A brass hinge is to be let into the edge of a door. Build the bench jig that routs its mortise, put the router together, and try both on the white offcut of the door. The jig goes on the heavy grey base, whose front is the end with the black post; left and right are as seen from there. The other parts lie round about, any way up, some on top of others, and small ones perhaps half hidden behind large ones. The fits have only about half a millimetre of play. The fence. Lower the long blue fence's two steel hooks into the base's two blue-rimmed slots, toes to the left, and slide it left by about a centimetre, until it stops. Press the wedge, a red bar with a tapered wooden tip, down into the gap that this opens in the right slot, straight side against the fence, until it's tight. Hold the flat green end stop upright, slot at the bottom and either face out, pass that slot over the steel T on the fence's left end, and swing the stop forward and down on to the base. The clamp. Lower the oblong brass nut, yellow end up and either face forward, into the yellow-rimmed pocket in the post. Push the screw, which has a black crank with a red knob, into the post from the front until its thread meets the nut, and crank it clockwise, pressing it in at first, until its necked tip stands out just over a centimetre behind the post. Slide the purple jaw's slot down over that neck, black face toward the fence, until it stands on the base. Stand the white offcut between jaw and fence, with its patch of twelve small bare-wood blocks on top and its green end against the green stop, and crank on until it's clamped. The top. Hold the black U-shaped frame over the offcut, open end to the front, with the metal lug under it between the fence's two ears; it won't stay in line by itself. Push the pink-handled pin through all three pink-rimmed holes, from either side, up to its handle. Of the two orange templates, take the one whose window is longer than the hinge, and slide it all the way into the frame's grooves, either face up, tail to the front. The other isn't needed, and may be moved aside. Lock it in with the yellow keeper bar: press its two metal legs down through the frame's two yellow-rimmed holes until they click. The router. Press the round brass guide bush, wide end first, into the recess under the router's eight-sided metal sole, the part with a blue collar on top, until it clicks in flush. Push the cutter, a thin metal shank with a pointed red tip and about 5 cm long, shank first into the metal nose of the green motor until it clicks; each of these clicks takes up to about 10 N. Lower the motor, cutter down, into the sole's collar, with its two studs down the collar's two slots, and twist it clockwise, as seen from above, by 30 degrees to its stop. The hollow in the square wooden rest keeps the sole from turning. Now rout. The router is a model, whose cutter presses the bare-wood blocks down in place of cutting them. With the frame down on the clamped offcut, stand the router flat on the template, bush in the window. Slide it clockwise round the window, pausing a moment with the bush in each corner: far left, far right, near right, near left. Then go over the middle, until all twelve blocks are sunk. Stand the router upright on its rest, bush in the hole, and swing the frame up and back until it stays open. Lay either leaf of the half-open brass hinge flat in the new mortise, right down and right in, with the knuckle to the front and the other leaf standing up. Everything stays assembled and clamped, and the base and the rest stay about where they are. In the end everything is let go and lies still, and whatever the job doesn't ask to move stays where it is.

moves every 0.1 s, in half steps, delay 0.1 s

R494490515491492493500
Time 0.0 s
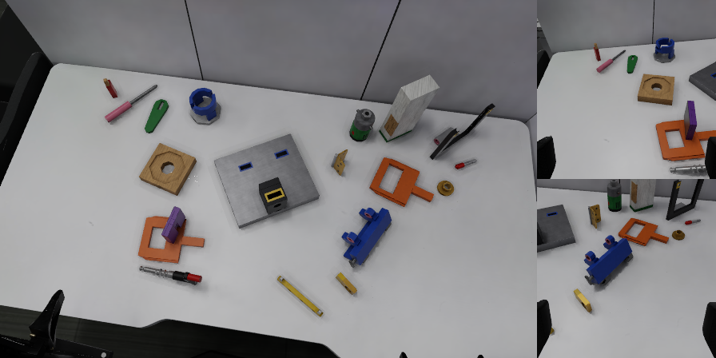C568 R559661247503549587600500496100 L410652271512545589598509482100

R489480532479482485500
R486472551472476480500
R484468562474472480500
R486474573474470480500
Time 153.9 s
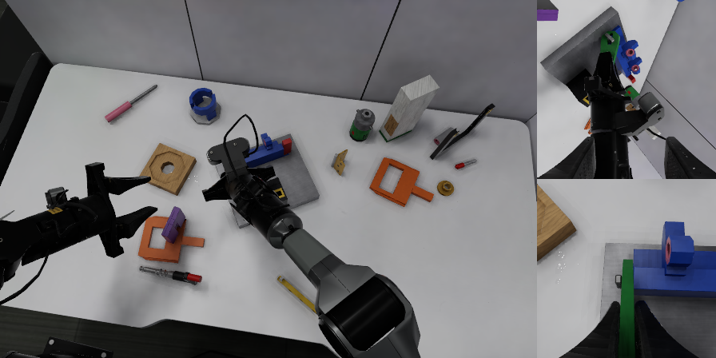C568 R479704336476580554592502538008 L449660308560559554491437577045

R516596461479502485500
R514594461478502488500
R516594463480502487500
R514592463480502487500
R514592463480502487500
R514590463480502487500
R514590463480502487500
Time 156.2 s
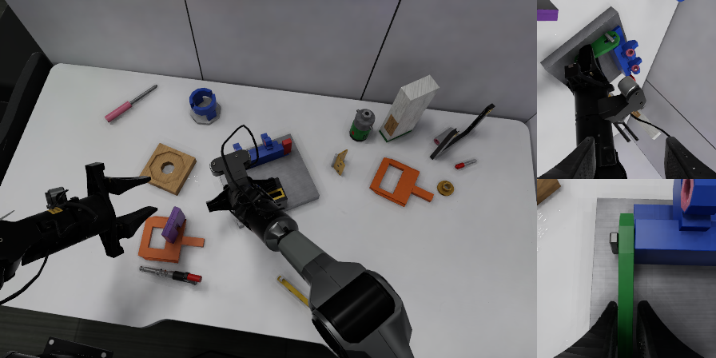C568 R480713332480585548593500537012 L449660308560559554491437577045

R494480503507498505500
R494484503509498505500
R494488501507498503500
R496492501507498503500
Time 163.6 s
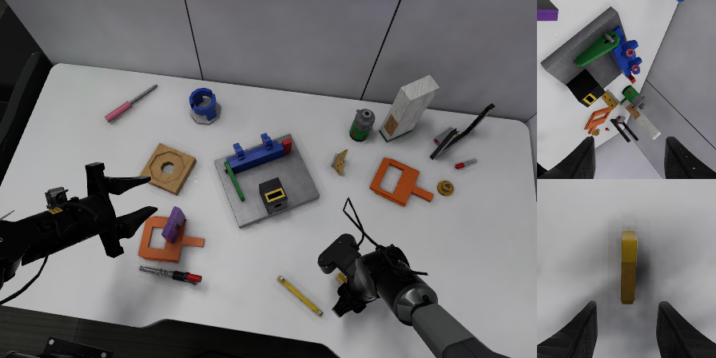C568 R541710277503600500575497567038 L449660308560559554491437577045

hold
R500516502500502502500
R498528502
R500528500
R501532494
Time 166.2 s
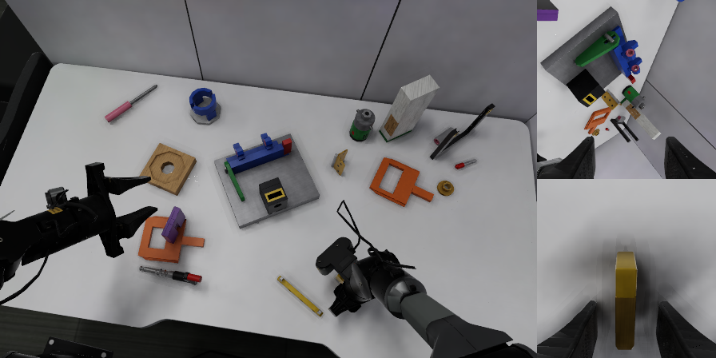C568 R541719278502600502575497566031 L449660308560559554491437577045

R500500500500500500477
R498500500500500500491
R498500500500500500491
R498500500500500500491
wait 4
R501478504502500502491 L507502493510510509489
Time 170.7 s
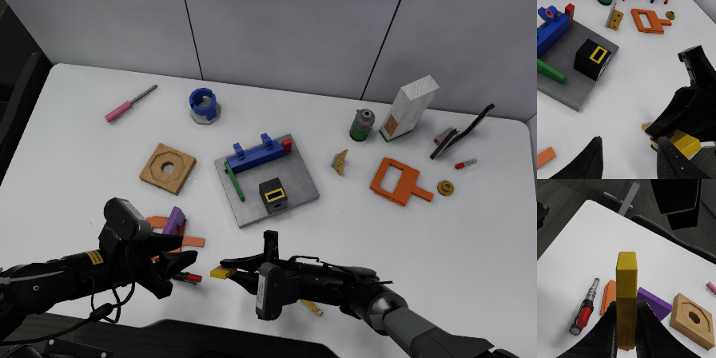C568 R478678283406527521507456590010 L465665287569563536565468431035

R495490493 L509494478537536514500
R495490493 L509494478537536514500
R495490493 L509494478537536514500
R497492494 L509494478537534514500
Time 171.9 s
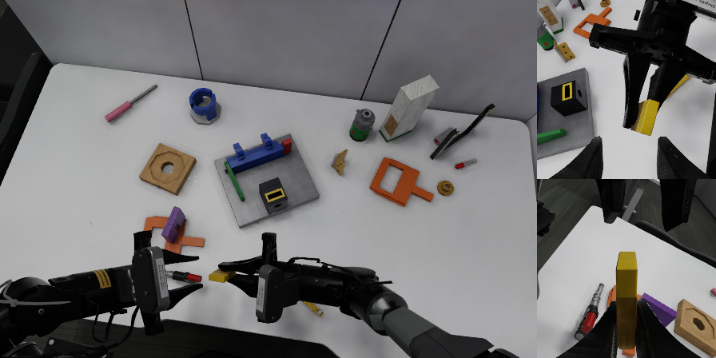C568 R478677281405525518506457590010 L469665278573562529516525405035

L504492487525522506500
L504494485527524506500
L506494485530524507500
L504492487525522506500
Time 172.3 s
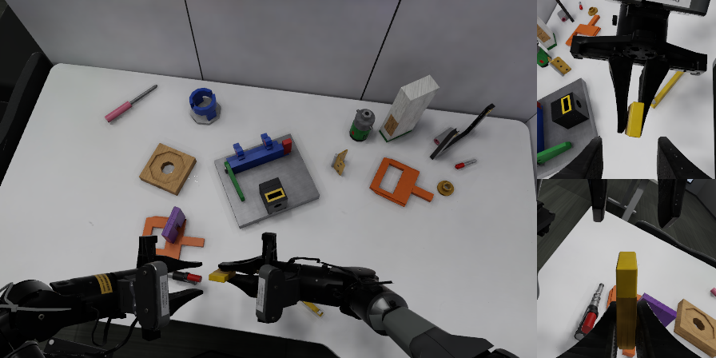C568 R478677281405525518506457590010 L470665276574562527503537407035

L503492491516512501500
L499492496508506499500
L499492496
L500492498
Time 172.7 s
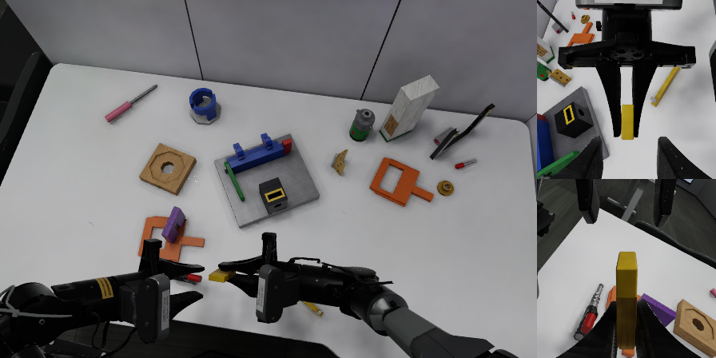C568 R478677281405525518506456590010 L471665275574561526494545411035

L499492496
L499494496
hold
hold
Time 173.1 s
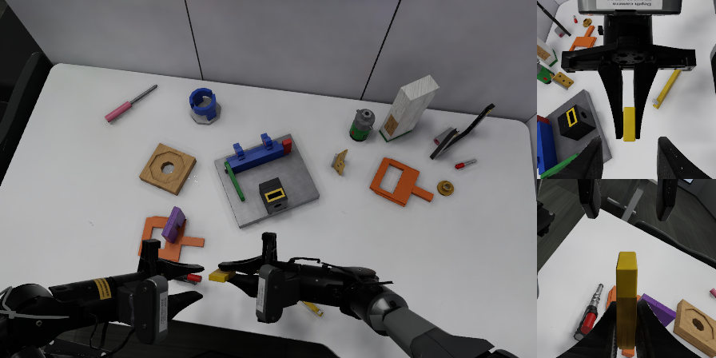C568 R478677281405525518506456590010 L471664275575560527495546411035

hold
hold
L512510502
L523516506
L524514508500498500500
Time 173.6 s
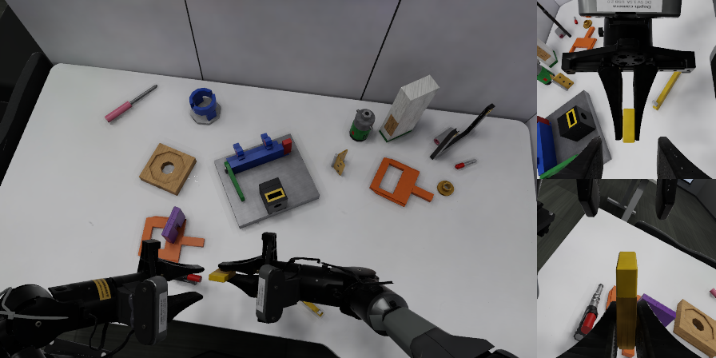C568 R478677281405525518506456590010 L471664275576560526495546411035

L522518510
L522518510
L520518511
L518518511
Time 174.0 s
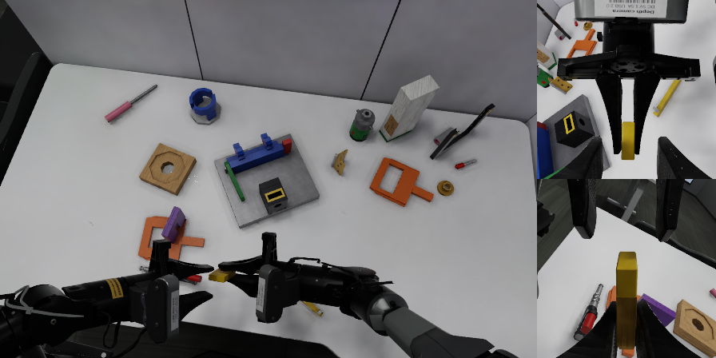C568 R478677281405525518506456590010 L475666275576559527496545411035

L514514510
L512514508
L513514508
L512514508
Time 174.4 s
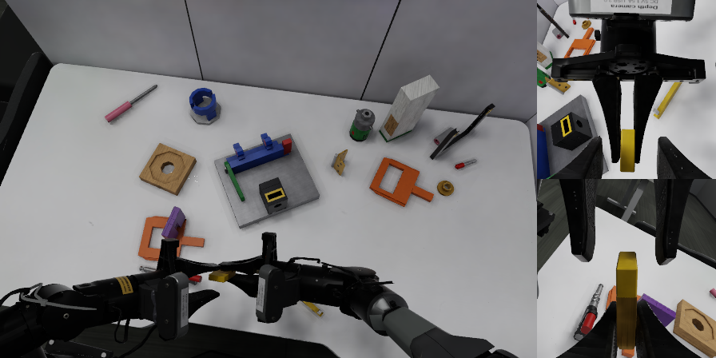C568 R478677281405525518506456590010 L477668276576560527496545411035

L509512507
L507510507
L505510505
L503508506
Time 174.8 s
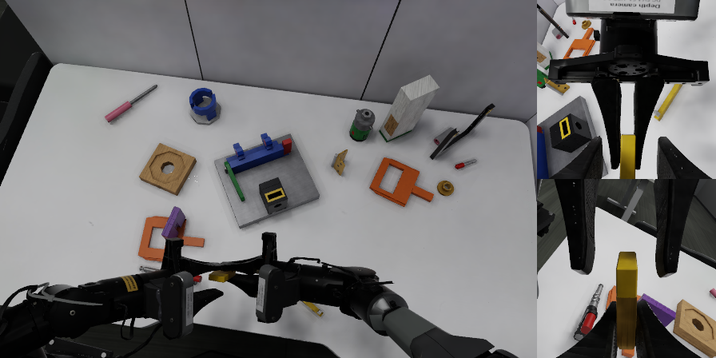C568 R478677281405525518506456590010 L478669277576559527496545411035

L503508504
L503508504
L503508504
L501506504
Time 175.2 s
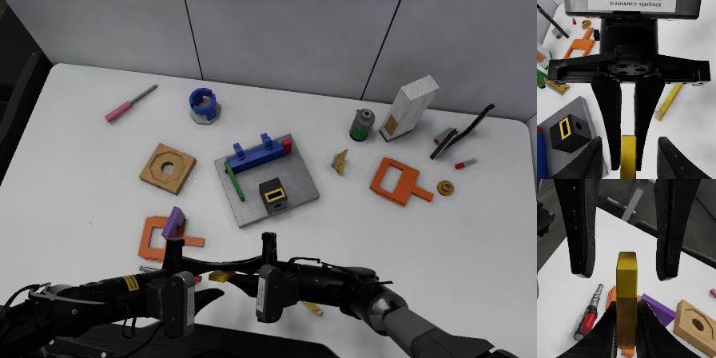C568 R478677281405525518506456590010 L478669277576560527496545411035

hold
hold
L500500502500500502466
L500500502500500502466
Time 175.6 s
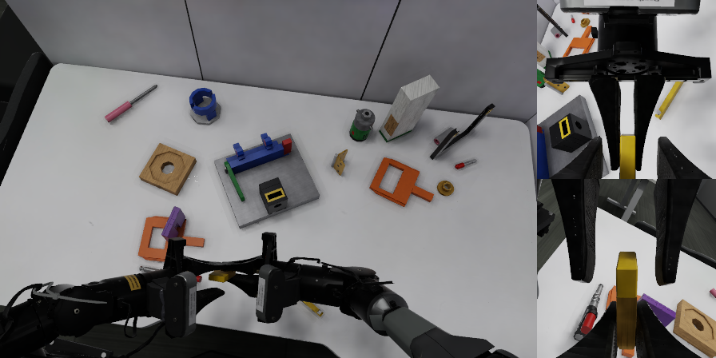C568 R478677281405525518506456590010 L479670277575560527495545411028

L500498500500498500481
L502498500498500500491
L502498500498500500492
L502498500498500500492
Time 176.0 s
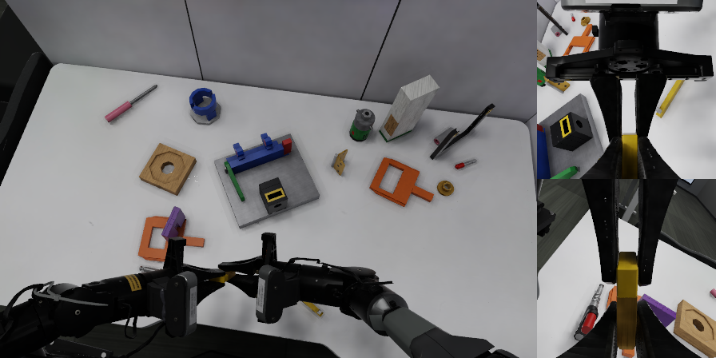C568 R477677281405525518505456590010 L478670277575561527495546411010

L502498500
hold
hold
hold
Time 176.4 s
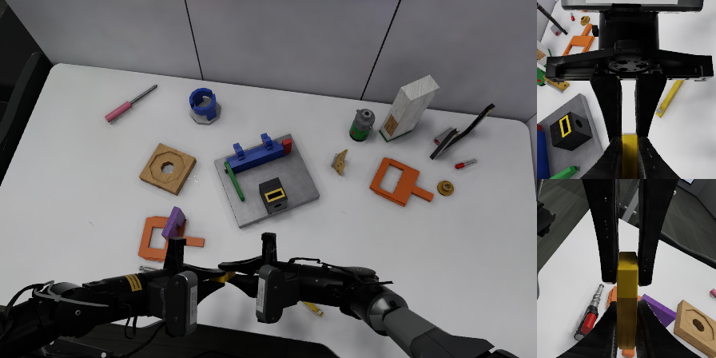C568 R477677281405525518506456590010 L478670277574561527495546411010

R500500502500502500514
R500500502500502500512
R500500500500500500509
R500504498
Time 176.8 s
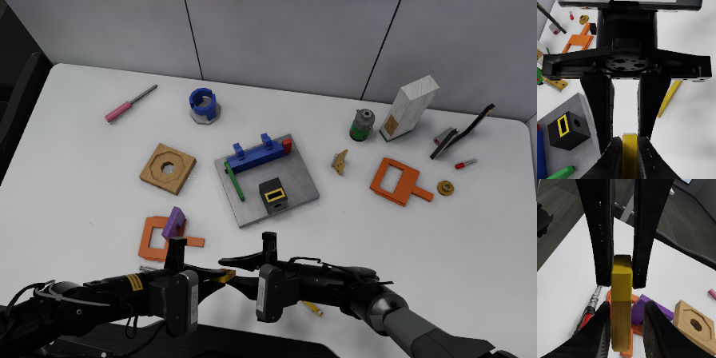C568 R478676281405525519506456590020 L479670277574561527496544411010

R500504498
R500504498
R520498497
R541492493
R560486496500504500500
R568486497496508499500
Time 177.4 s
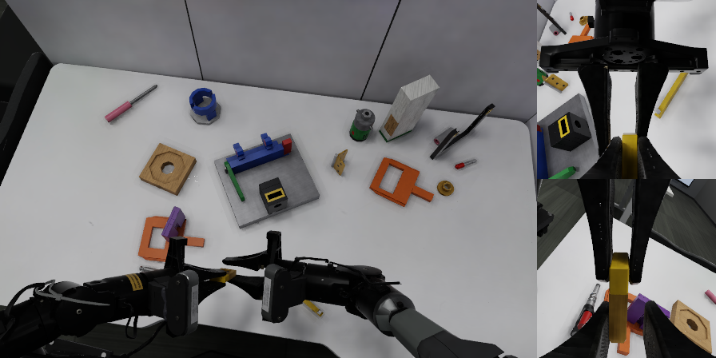C568 R481675281405524519506455589021 L479670277575561527495545411010

R573480512494518501500
R576476528494526501500 L497504496
R572476530494528501500 L497504496
R574478528494530501500 L498504498
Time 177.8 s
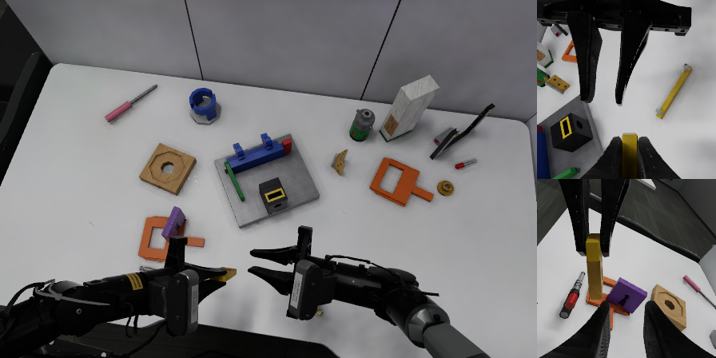C568 R492669285407523529516454588021 L479669278575561527495545411010

R578482527492532501500
R573486526492530499500
R573488522492532499500 L519494519492494499492
R574490520492532499500 L541488540482490501492
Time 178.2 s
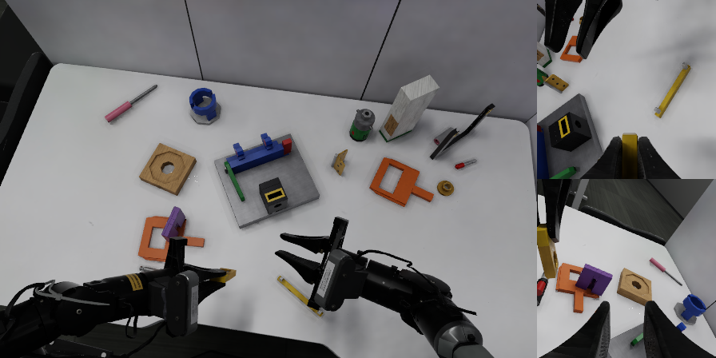C568 R504663290412521544531455584021 L479670277574561527495545411010

R574490518492532499500 L556484553478488502492
R576490516492534501500 L558488565476484504492
R577492511492534501500 L554498570475484506492
R574494508492532501500 L550504569475484508492
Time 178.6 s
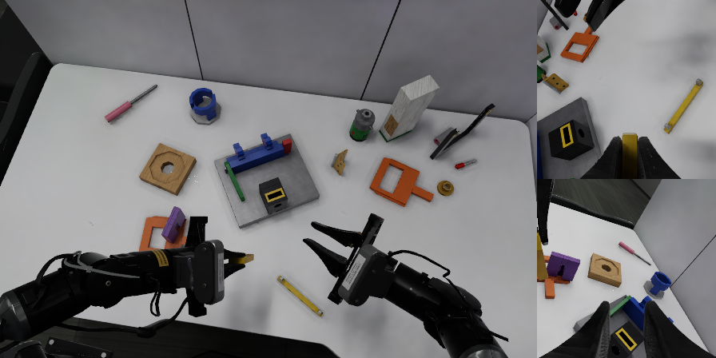C568 R516659293421520558546456577021 L487668285572565524501534406010

R576494505492534503500 L546512571475482508492
R576492503492534503500 L543518574475480510492
R571494502494532503500 L537520573477480510492
R573496498494534503500 L531524576480478512492
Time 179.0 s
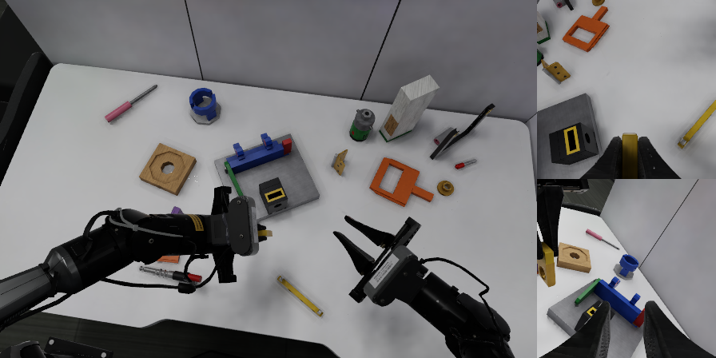C568 R528655295432518571560457568021 L495670297567572521509520402010

R574496496494536503500 L525530579480478512492
R570498494493534505500 L523530575482478511492
R546506496492522503500 L517536574484476511492
R524512496492512503500 L513540577484476511492
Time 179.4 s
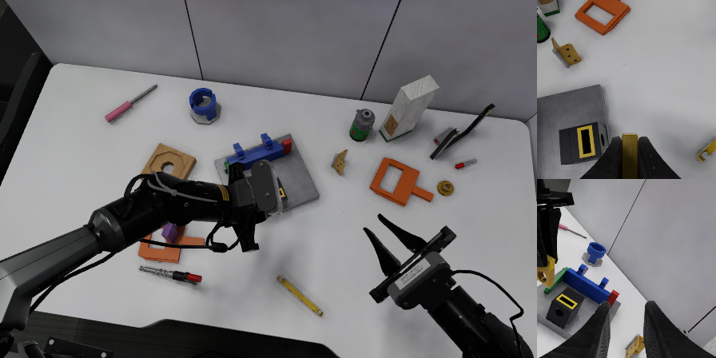C568 R538651295445517582571458556021 L500675308559578520519510402010

R512516498494506501500 L508540574484476511492
R508518497494504501500 L503540564488480510491
R506516499494504499500 L500536551491482510491
R506516499494504499500 L501532540495486507491
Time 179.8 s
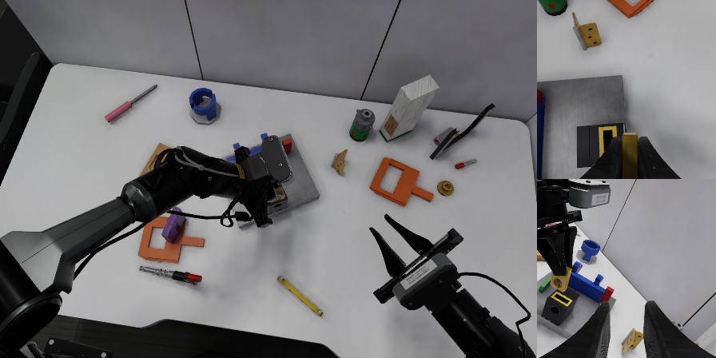C568 R540651294447517583573459555021 L502682319552583519531503405010

R506512499 L500526535495488505491
R502508498 L500518526496492503491
R502504500 L499514518
L498514514
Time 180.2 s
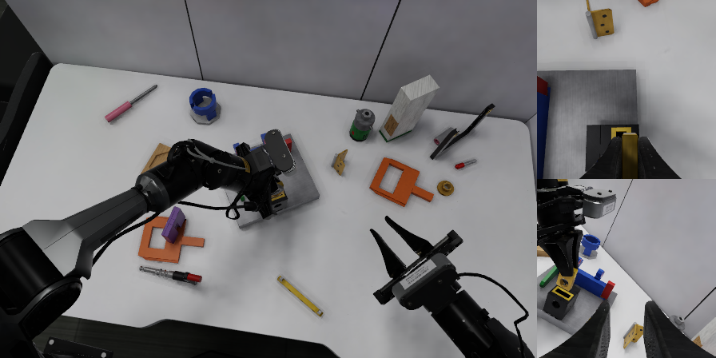C568 R541653294448519584573460555021 L502686323549585519536501407010

L500516512
L500518512
L502518512
L502518512
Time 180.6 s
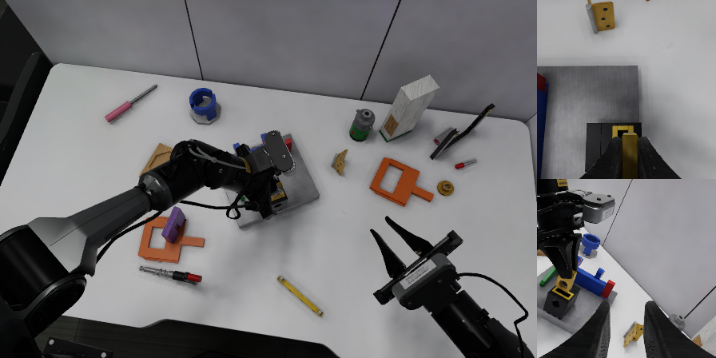C568 R541653294448519584574460555021 L501689323548586518536500407010

L502512512
L500508512
L500504510
L500504510
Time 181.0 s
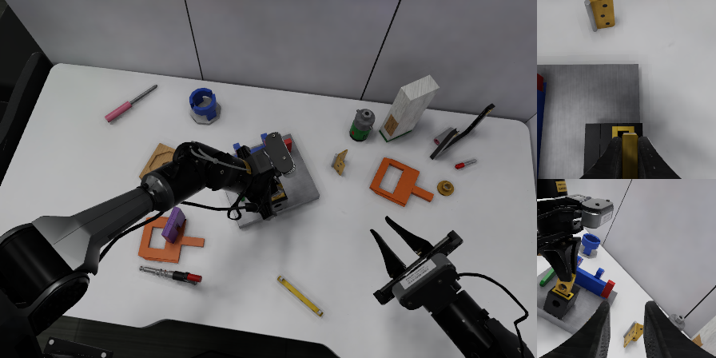C568 R541653294448519584574460555021 L501690323548586518536500407010

L502502510
L502502510
L502502510
L501500506
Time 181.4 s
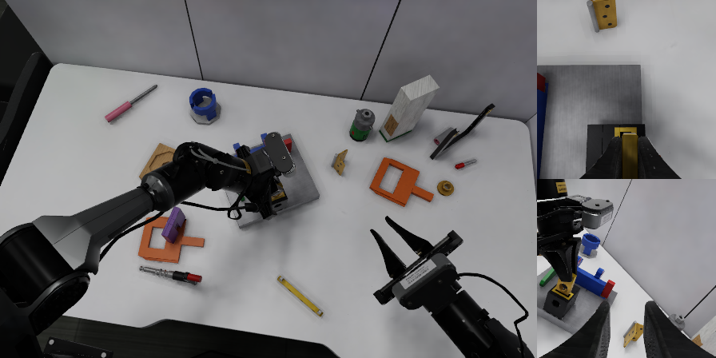C568 R541653294448519584574460555021 L501691324548585519536500407010

hold
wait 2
L500504498501500504491
L499508496499500506491
L500508498
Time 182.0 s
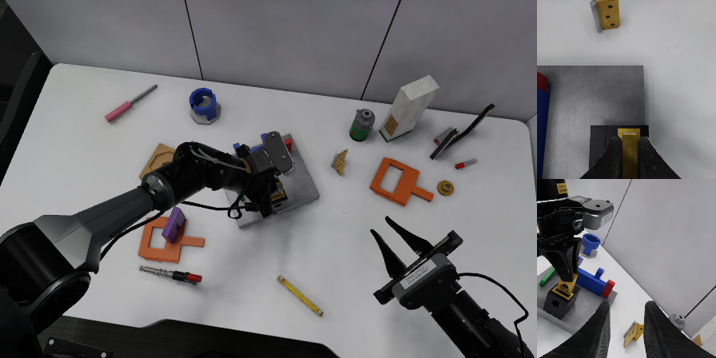C568 R541653294448519584574460555021 L501691324548586520537501407010

L502506498
L503504495
L503506493
L503512493
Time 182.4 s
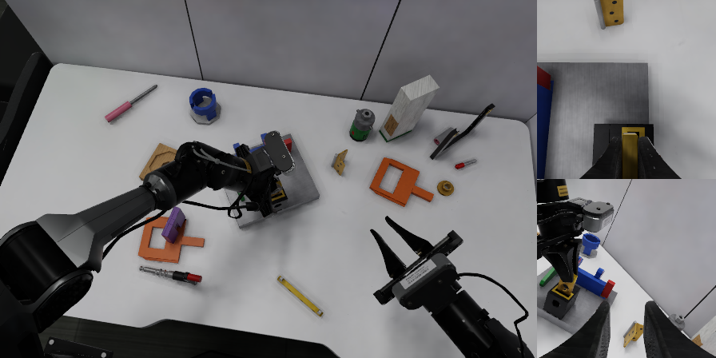C568 R541653294448519584574460555021 L501692325547586520538502407010

L503518493
L503522493
L501524494
L501530492
L498534490
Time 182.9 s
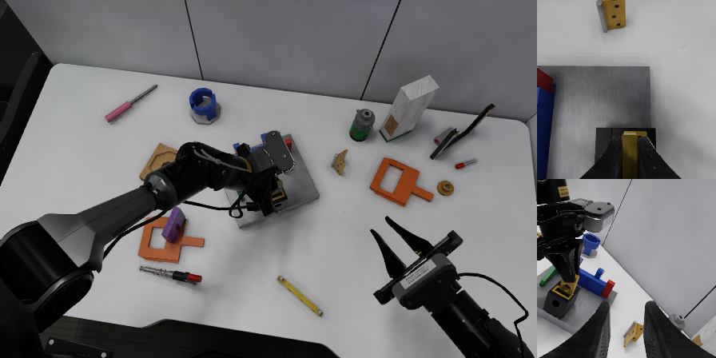C568 R541653294448519584574460555021 L502692326548585522538502408010

L498540488495500505491
L496540487495502505491
L500500500500500500491
L500500500
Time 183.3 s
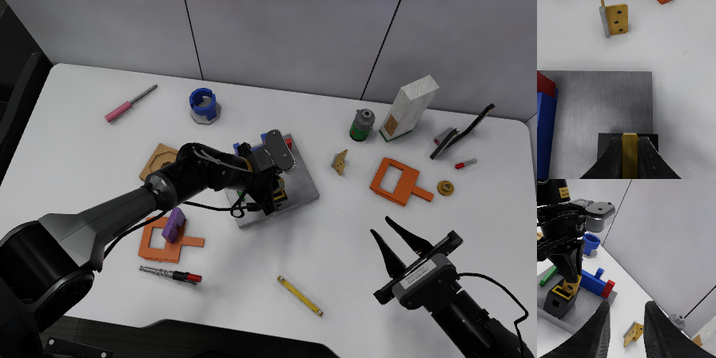C568 R541653294448519584574460555021 L502692327549584523538503408010

L498504498
L500506498
L497496496
L497488496
L497490496
L497490496
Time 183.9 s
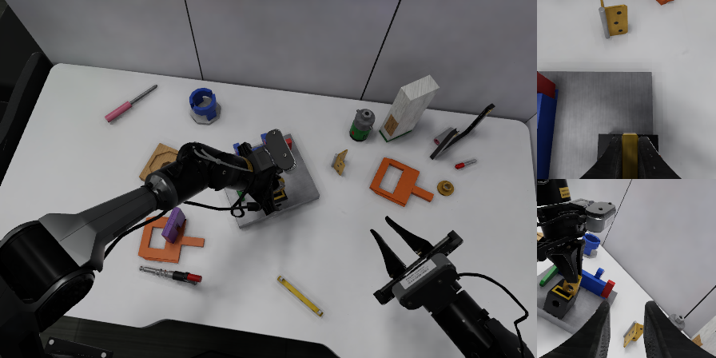C568 R541653294448519584574460555021 L502692327549584523538503408010

L497492496
L497494496
L497492496
L499492496
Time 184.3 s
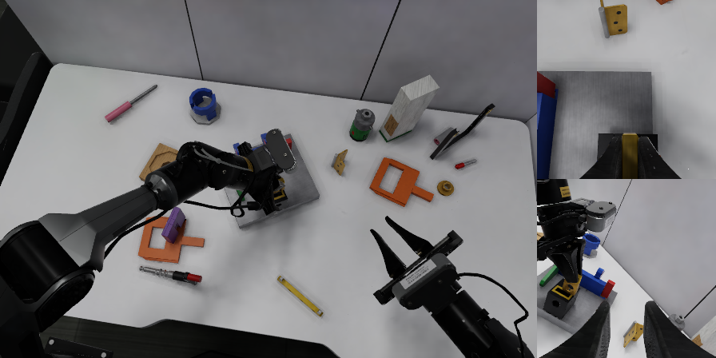C568 R541653294448519584574460555021 L502691327548585522538503408010

L500494498
L500494498
L500494500
L500494500
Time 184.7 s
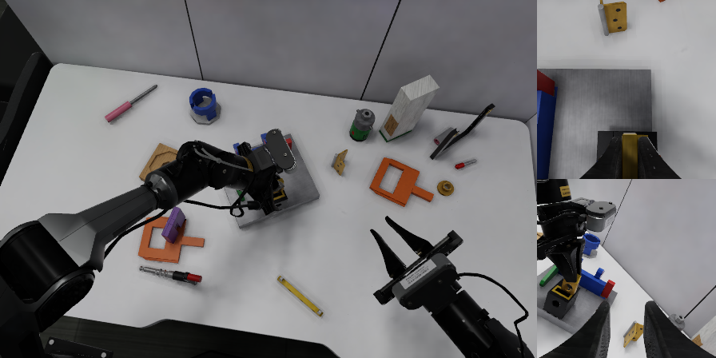C568 R541653294448519584574460555021 L502691326548585522538502408010

L500496500
hold
hold
hold
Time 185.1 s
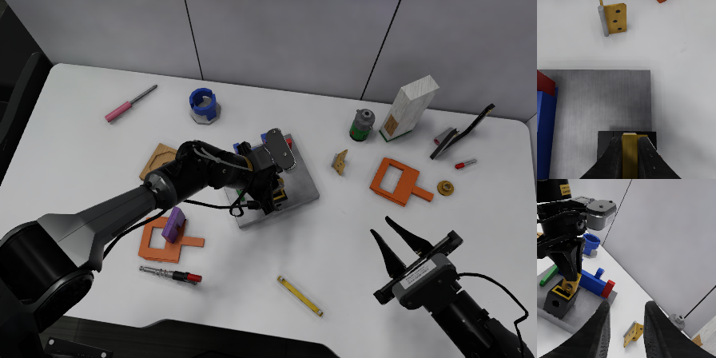C568 R541653294448519584574460555021 L502691326548585522538503408010

hold
L497486492498500502491
L495472485495502505491
L496482487495502505491
L500498490
L503516491
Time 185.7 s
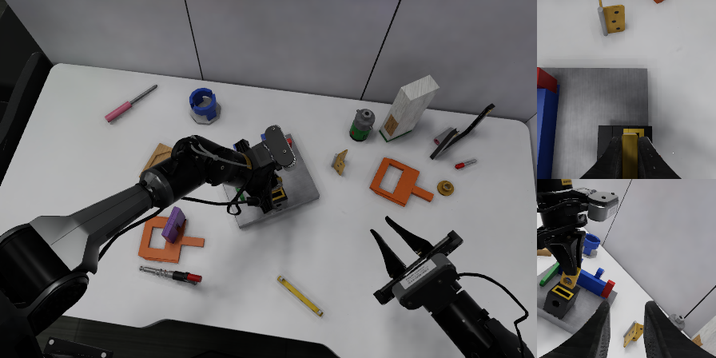C568 R541653294448519584574460555021 L501687325547586521538502407010

L503522493
L501528494
L503528493
L503524495
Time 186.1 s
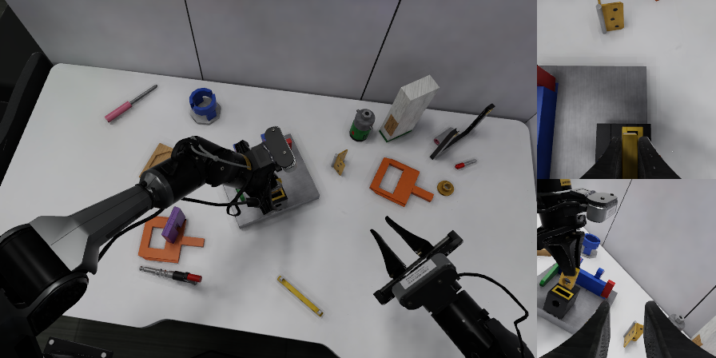C568 R541653294448519584574460555021 L501688325546586520538502407010

L505522495
L505520495
L505520495
L505520495
L505520495
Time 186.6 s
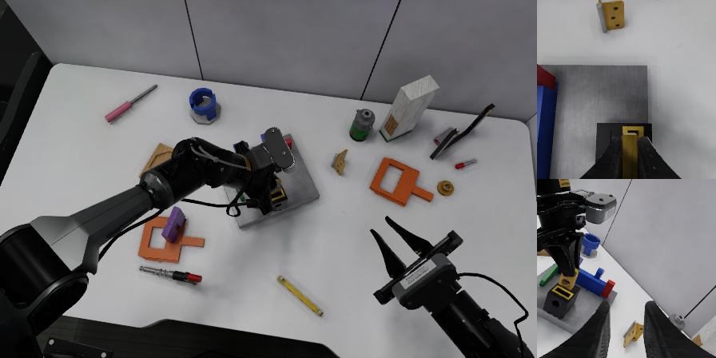C568 R541653294448519584574460555021 L501689325546586521538502407010

L503516495
L502510498
hold
hold
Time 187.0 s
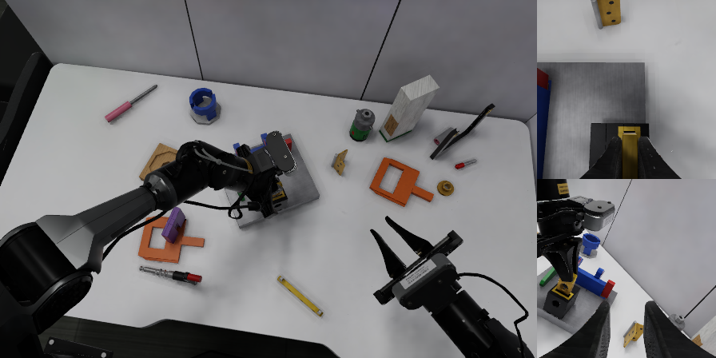C568 R541653294448519584574460555021 L501691324546587520537501407010

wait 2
L498504500
L498508500500500498491
L498508500
L498508502
L497506505
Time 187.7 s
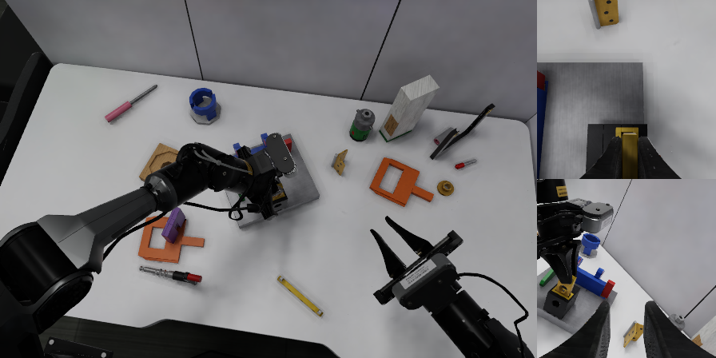C568 R541653294448519584574460555021 L502692324547586520537501407010

L496508503
L496514503
L496518503
L496520503
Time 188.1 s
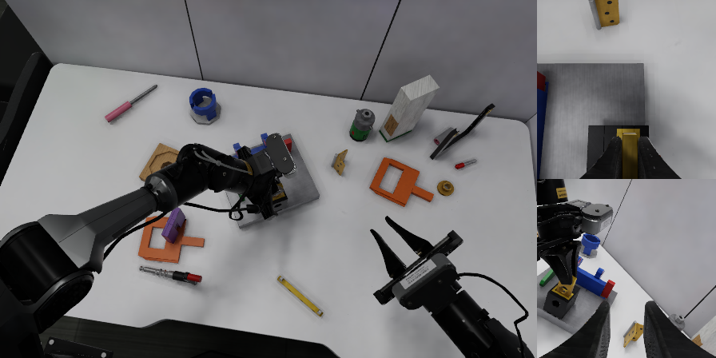C568 R541653294448519584574460555021 L502693324547586520537501407010

L496518503
L498518502
L498518502
L498518502
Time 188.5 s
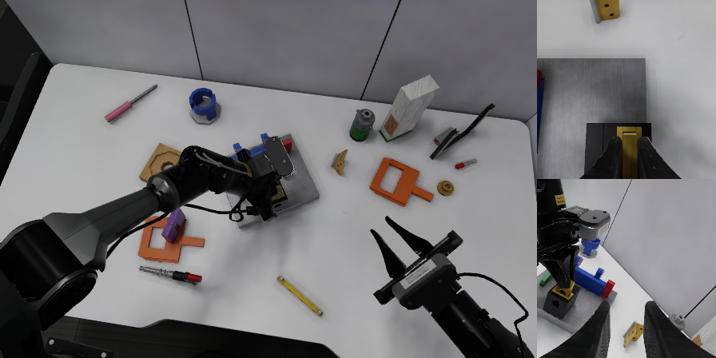C568 R541653294448519584574460555021 L501696324547586520537501407010

L498514502
L498514502
L498514502
L498516502
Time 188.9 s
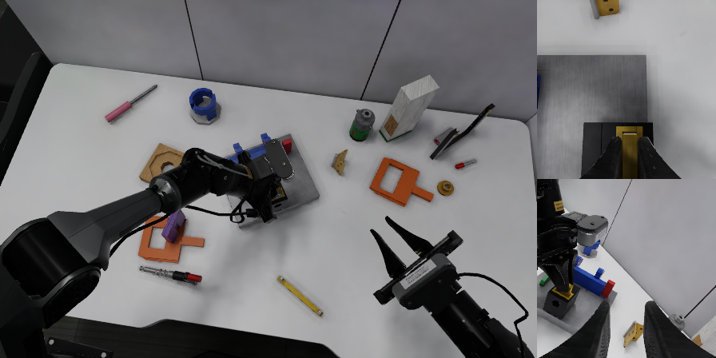C568 R541653294448519584574460555021 L501698324547586520537501407010

L498514502
L498508502
L498504502
hold
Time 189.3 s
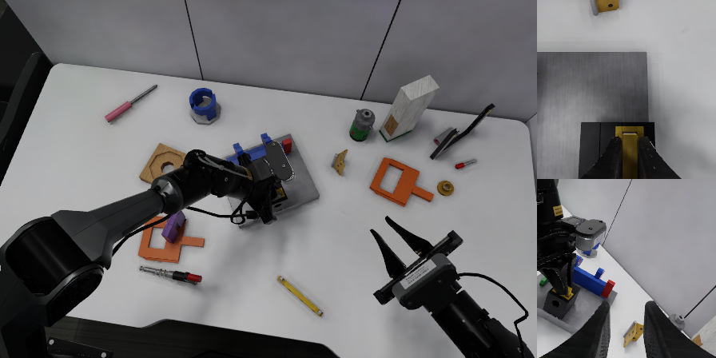C568 R541653294448519584574460555021 L501700324547586519537501407010

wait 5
L498500500
L498496498
L498496498
L498496498
L500498498
L500502500
L500500500500500500514
L500500500500500500509
L500500500500500500506
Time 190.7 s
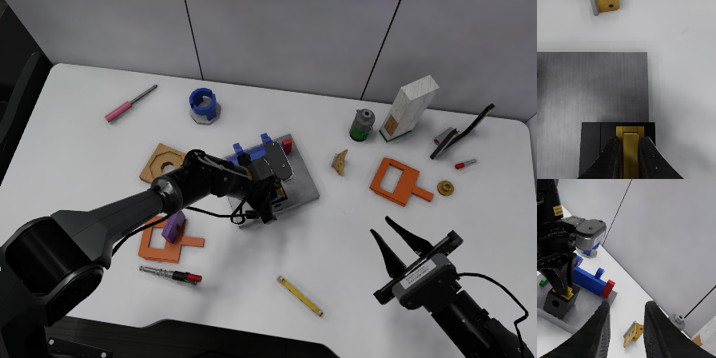C568 R541653294448519584574460555021 L501700325547586520537501407015

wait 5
L491486495
L482470491
L475462486500502502500
L469456485
